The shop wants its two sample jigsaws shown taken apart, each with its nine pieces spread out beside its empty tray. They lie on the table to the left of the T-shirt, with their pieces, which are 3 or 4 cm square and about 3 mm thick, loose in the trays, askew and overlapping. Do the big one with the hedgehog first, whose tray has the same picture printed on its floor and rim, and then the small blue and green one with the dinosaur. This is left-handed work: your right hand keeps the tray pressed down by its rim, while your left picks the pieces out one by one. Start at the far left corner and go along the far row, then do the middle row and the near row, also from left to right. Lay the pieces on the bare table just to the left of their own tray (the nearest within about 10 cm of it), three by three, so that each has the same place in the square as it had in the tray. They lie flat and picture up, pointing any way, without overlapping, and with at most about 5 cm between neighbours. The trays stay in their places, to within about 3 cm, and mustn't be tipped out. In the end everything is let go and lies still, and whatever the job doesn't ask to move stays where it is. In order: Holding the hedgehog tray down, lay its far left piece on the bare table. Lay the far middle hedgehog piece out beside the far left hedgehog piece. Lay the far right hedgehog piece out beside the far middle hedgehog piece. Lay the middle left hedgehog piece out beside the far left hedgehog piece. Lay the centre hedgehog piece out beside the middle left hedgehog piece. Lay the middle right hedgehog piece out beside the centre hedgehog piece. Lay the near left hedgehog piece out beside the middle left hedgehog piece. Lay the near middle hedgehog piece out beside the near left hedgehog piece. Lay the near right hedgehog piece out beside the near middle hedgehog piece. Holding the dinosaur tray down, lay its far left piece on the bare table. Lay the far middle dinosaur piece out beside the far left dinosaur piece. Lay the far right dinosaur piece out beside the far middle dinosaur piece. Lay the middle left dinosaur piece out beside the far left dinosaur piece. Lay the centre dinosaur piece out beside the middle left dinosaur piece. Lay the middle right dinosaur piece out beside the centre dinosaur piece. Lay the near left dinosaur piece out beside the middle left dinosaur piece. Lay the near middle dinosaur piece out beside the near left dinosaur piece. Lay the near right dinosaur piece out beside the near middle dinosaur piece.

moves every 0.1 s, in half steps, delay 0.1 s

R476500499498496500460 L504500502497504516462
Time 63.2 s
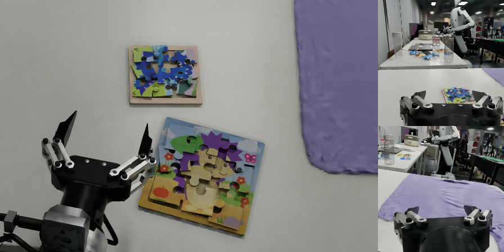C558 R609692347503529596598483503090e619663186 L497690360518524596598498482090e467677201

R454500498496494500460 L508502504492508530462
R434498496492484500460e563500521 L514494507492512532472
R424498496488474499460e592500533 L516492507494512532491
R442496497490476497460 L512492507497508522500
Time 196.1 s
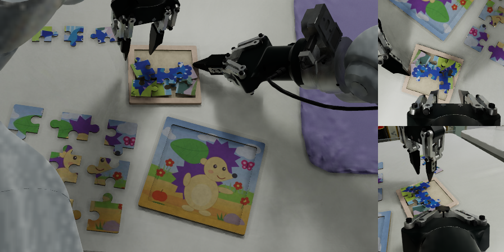C558 R525715403424557531538500592000e643646316 L504710403494600498408494462039e470603325

R504504500 L504502496
R504504500 L504500498
R504504500
R504504500
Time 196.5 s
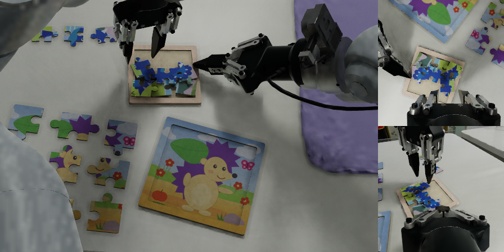C558 R525715403424557531538500592000e643646316 L505711402494600498408494462039e470603326

R504504500
R504504500
R504504500
R504504500
R504504500 L502514500500502500500
R504504500 L502526500
R504504500 L502526498
R504504500 L498518498
R504504500 L498508502
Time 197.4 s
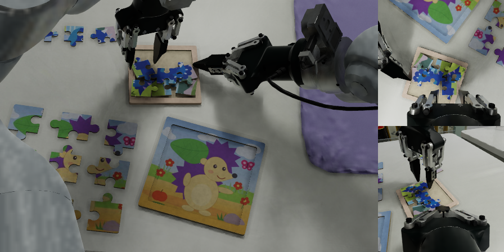C558 R525715403424557531538500592000e643646316 L506714402495600498408495462039e471605326

R504504500 L498506502
R504504500 L498504500500502502494e498516500
R504504500 L498504500498502502494e496518500
R504504500 L504502498498500498488
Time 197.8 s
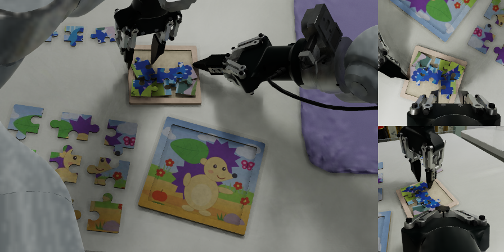C558 R525715403424557531538500592000e643646316 L505715402494600498407493463036e471607326

R504504500 L504502500500500498488
R504504500 L504502498500500500488
R504504500 L500500498500500500488
R504504500 L500496498500500500494
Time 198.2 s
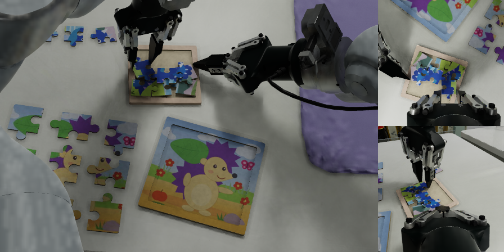C558 R525715403424557531538500592000e643646316 L505715403494600498408494462028e471607326

R504504500 L500492498500500500494
R504504500 L500478500500500500494
R502504500 L498466502500500500504
R504504500 L498472506
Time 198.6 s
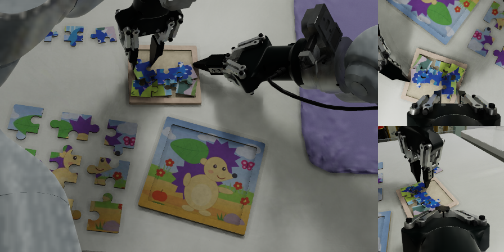C558 R525715403424557531538500592000e643646316 L505713401495600497407494463028e470607325

R504504500 L500486506
R504504500 L500496502
R504504500 L498496502
R504504500 L498496502
R504504500 L498496502
R504504500 L498496502
R504504500
R504504500
R504504500
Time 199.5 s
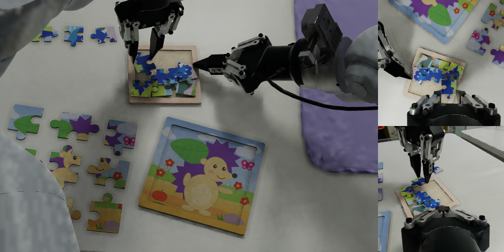C558 R525715403424557531538500592000e643646316 L505711402495600497407494462028e469605325

R504504500
R504504500
R504504500 L472494502504508502500
R502504500 L442488505508514502500
R504504500 L448490503506510500500
R504504500 L448498499506512500500
R502504500 L444502499508518502500
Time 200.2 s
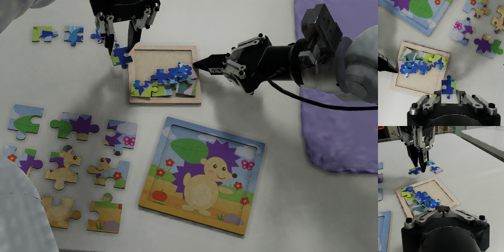C558 R525715403424557531538500592000e643646316 L497708403494600503405495470028e462603322

R502504500 L422502500510516505500
R504504500 L450502499506510502500
R504504500 L454506498506512500500
R504504500 L446508501508516502500
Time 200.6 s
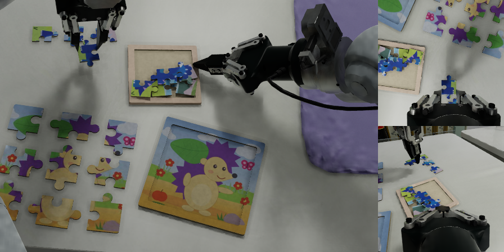C558 R525715403424557531538500592000e643646316 L485708404493599510402495480028e454601318

R504504500 L430508498508514502500
R504504500 L450506499506512502500
R504504500 L458510498504508504500
R504504500 L466514498502506502500
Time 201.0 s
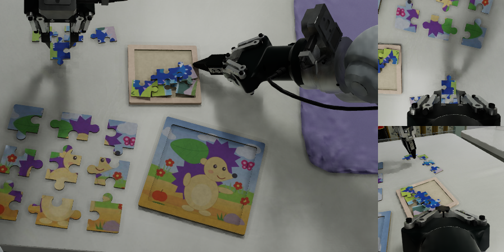C558 R525715403424557531538500592000e643646316 L475709405493598516401494489028e449598314

R502504500 L472516496502504502500e502486500
R504504500 L472512498
R504504500 L480508501502504502500
R504504500 L488508499
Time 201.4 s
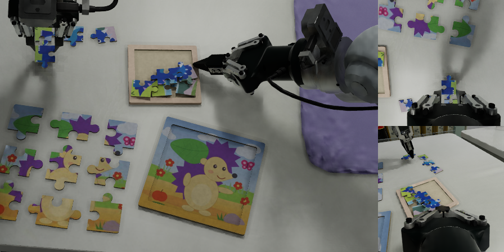C558 R525715403424557531538500592000e643646316 L470711405492598518401494492028e448596314

R504504500 L488512497e514486507
R502504500 L492518496e521484511
R504504500 L486514499
R504504500 L488512501
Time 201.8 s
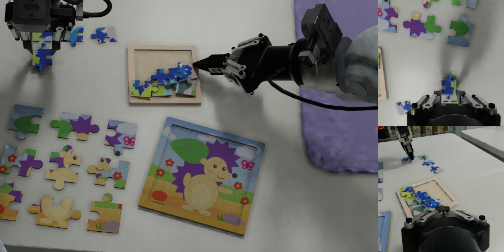C558 R525715403424557531538500592000e643646316 L469714404493598518400494493028e450594314

R504504500 L492508502500500502514
R504504500 L498508498498500500509e520486509
R504504500 L498506498500500500505e518486509
R504504500 L492500502
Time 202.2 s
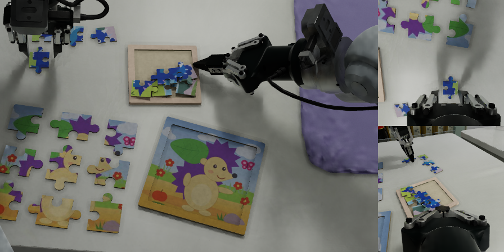C558 R525715403424557531538500592000e643646316 L468715404493598518400494493037e451593315

R504504500 L494500500
R504504500
R504504500
R502504500
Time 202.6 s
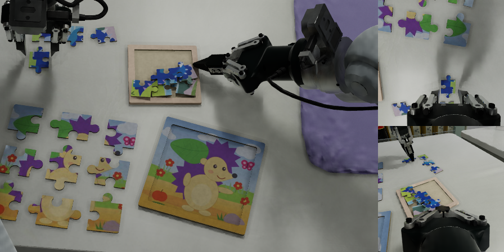C558 R525715403424557531538500592000e643646316 L467715405492598518400493493037e452592315

R502504500
R504504500
R504504500
R504504500
R504504500 L504488500
R504504500 L510476499
R504504500 L520470497498484496500
R504504500 L528474496496468494500e520476507
R502504500 L536478498498464492500e524480509
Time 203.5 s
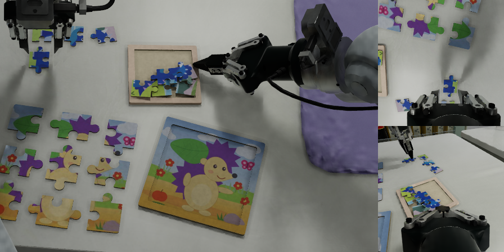C558 R525715403424557531538500592000e643646316 L470711404493598516401495484037e453590315

R502504500 L534482500498466494500
R504504500 L532490494496464494500
R504504500 L538492496496464494500
R504504500 L540492496496464494500
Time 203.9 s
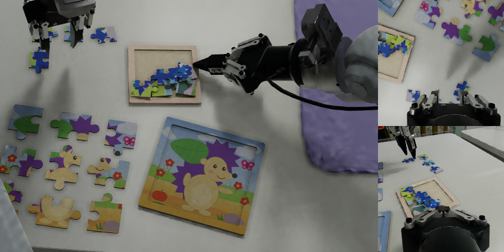C558 R525715403424557531538500592000e643646316 L476708403494599512409499458037e456588317

R504504500 L540494496496464494500
R504504500 L542498494496464494500
R502504500 L542498494496464496500
R504504500 L542500494496464496500
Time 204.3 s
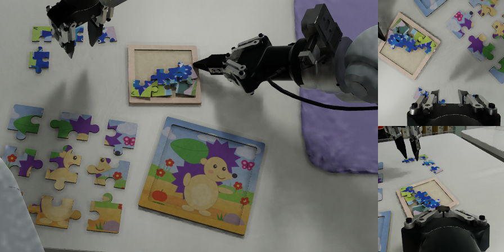C558 R525715403424557531538500592000e643646316 L483707401495600508424501435037e459588319

R504504500 L542500496496464494500e506520508
R504504500 L540502494496464496500e506522508
R502504500 L542502494496464494500
R502504500 L544500494494464496500
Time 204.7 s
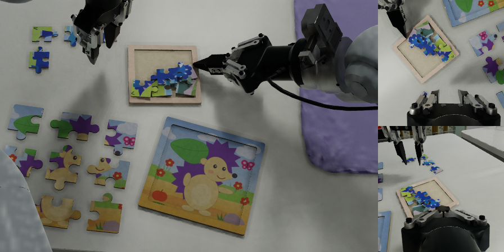C558 R525715403424557531538500592000e643646316 L490708400496600504445501417037e461591320

R504504500 L542500494494462496500
R504504500 L544502496496464496500
R504504500 L540502494496464498500
R504504500 L540502494494464498500
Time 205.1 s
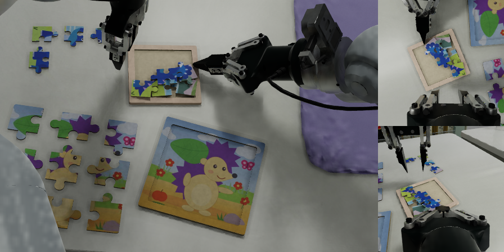C558 R525715403424557531538500592000e643646316 L498708399498600500470499405037e465593322

R504504500 L542502494494464498500e514526509
R504504500 L538504496496466498500e512526509
R502504500 L538506494496470496500
R502504500 L528504498496478498500
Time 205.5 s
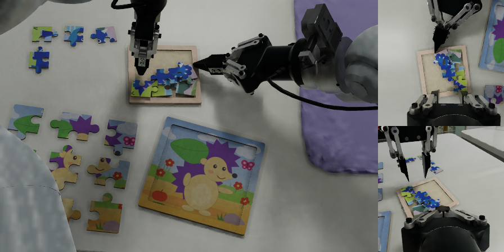C558 R525715403424557531538500592000e643646316 L505709397499600496495496400037e468597324

R504504500 L520504499498486500500
R504504500 L518504499498490500500
R504504500 L518506497498492498500
R504504500 L518506497500494498500
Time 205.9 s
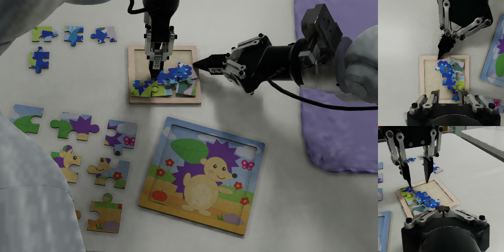C558 R525715403424557531538500592000e643646316 L509710396500600494506494400037e471599325

R504504500 L516506499500494500500
R504504500 L516506497498496500500
R502504500 L512504497
R502504500
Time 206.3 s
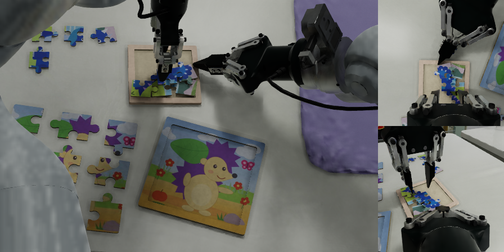C558 R525715403424557531538500592000e643646316 L512711396500600494509494401037e472600326

R504504500
R504504500
R504504500
R504504500
R504504500
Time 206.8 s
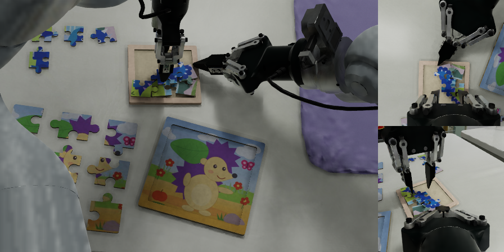C558 R525715403424557531538500592000e643646316 L512711396500600494509494401037e473600326

R504504500
R502504500 L500510500
R504504500 L500520500
R504504500 L500520500
R504504500 L502514500
R504504500 L500508502
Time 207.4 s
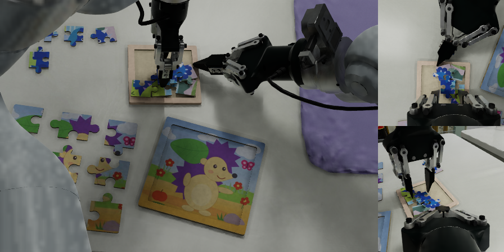C558 R525715403424557531538500592000e643646316 L512714395500600493510493401037e473602326

R504504500 L500506502
R504504500 L500504502500500500494
R502504500 L500504502500500500494
R504504500 L500502500500500500488
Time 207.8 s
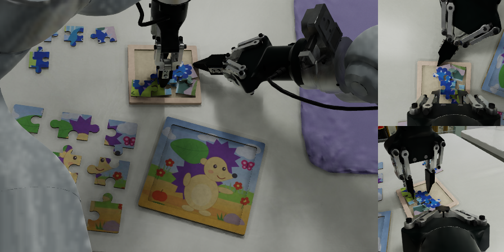C558 R525715403424557531538500592000e643646316 L512714396501600493510493401034e473602326

R504504500 L500502500500502500488
R504504500 L500500502502502500488
R504504500 L500498502502500500488e506488500
R504504500 L500494500500500500494e506484500
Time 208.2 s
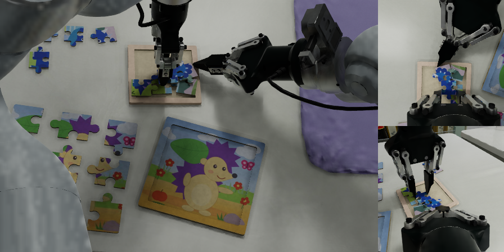C558 R525715403424557531538500592000e643646316 L512715396501600494510494401028e473602326

R504504500 L496488500500502502494
R502504500 L500478502500500500494
R504504500 L500472502500500500504
R504504500 L498480502
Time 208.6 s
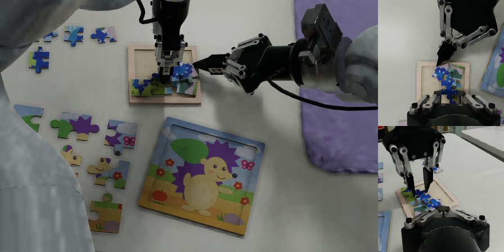C558 R525715403424557531538500592000e643646316 L512712396500600493509493401028e474600326

R504504500 L498492502
R504504500
R502504500
R504504500
R504504500
R502504500
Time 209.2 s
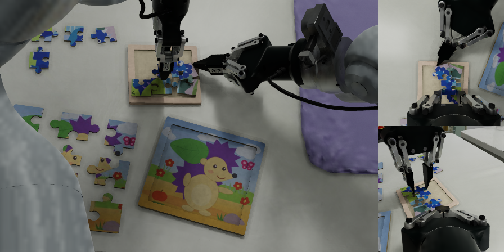C558 R525715403424557531538500592000e643646316 L512711396500600493509493401028e474598326

R504504500
R504504500
R504504500
R504504500
R502504500 L472492504502500502500
R504504500 L441486509504502504500
R504504500 L451488509
